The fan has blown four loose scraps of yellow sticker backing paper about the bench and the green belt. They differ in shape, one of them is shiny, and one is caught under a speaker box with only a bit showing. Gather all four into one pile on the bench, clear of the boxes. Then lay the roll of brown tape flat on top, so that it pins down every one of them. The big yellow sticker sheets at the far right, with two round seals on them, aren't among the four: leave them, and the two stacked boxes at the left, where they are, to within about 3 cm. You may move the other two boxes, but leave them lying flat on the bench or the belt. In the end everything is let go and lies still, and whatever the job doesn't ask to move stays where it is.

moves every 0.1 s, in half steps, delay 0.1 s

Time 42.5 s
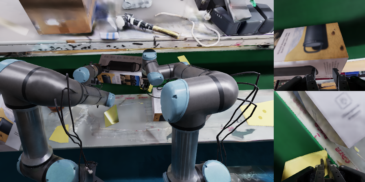C556 R517736413500600500443500418009 L444713445519562576403500524044

hold
hold
hold
hold
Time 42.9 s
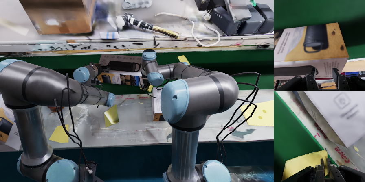C556 R517736413500600500443500418009 L444713445519562576403500524044

hold
L498502500
L496502502
L494502501
L492500501
L492500503
L492500503
L494500503
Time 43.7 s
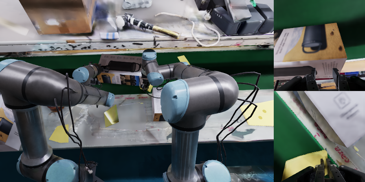C556 R517736413500600500443500418009 L443714445519562576403500524044

L494500503
L496500504
L496502502
L498504502
